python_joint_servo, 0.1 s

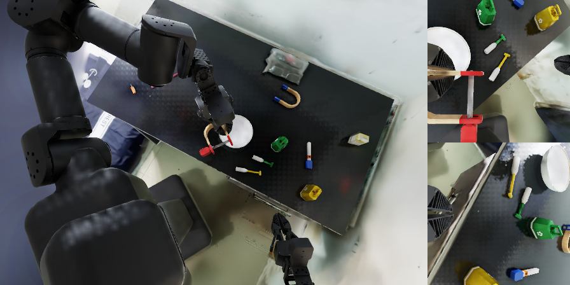R joints -53 -86 65 -136 -65 35 16, 369 -165 42, 32 63 -71, 89 -45 0, 3. L joints -131 76 -115 -138 51 44 -54, 348 163 157, 6 -49 -87, -99 9 -12, 6. Camera 228 19 808, 11 19 -98, 87 -49 0
right.servo_j([-0.927, -1.494, 1.140, -2.378, -1.130, 0.605, 0.278])
right.gripper.move(0.003)
left.servo_j([-2.282, 1.332, -2.008, -2.401, 0.896, 0.766, -0.937])
left.gripper.move(0.006)

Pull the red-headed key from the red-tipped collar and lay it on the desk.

right.servo_j([-0.932, -1.486, 1.136, -2.387, -1.154, 0.615, 0.254])
right.gripper.move(0.039)
left.servo_j([-2.221, 1.299, -1.887, -2.397, 1.178, 0.975, -0.661])
left.gripper.move(0.000)
